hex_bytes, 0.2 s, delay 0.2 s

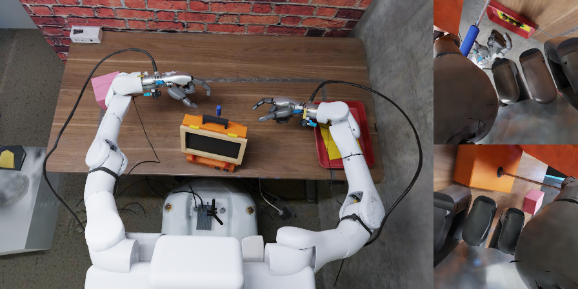R 174 1084 479, -90 25 -36, 12 -65 -75, 82, tips -31 -110 250, -30 -208 251, -3 -137 150, 18 -140 143, 34 -152 127. L -49 1037 522, 67 46 -58, 65 2 76, 57, tips -52 133 240, -51 199 239, -19 146 142, 0 150 132, 19 159 122. Camera 1306, 1 95 32, 100 -1 0

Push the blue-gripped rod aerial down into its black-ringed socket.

8008008008008008001938008008008008008008008008008008008008008008008128008068008008005CC800800800800800800800800800800800800800800800
